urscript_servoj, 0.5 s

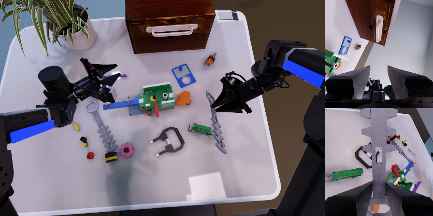R joints -15 130 94 -77 -46 -2, 356 -234 194, -17 77 -61, 51 60 62, 22. L joints -7 131 71 51 51 83, 523 79 242, 52 -83 -21, 36 -1 93, 36. Camera 206 -40 759, 30 -3 -95, -16 -99 -2
servoj([-0.2690, 2.2752, 1.6414, -1.3505, -0.8052, -0.0314]) # right
rq_move(193) # right
servoj([-0.1245, 2.2794, 1.2458, 0.8860, 0.8873, 1.4420]) # left
rq_move(154) # left

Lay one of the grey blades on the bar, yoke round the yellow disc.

servoj([-0.2700, 2.2920, 1.5289, -1.3239, -1.0550, 0.7319]) # right
rq_move(226) # right
servoj([-0.3289, 2.4360, 1.3241, 1.1783, 1.0519, 2.0824]) # left
rq_move(153) # left
